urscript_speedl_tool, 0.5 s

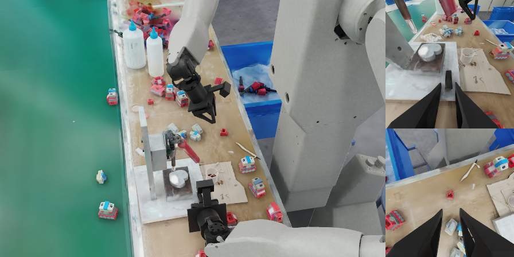R 66 950 1006, 49 87 -8, -15 0 -99, 34. L 26 993 700, -17 48 86, 98 0 19, 27. Camera 1027, 0 71 71, 100 0 0

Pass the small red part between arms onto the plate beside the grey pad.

speedl(in_tool([-0.006, -0.002, 0.029, -0.01, 0.00, 0.00]), a=5) # right
rq_move(159) # right
speedl(in_tool([0.000, 0.000, 0.000, 0.00, 0.00, 0.00]), a=5) # left
rq_move(177) # left
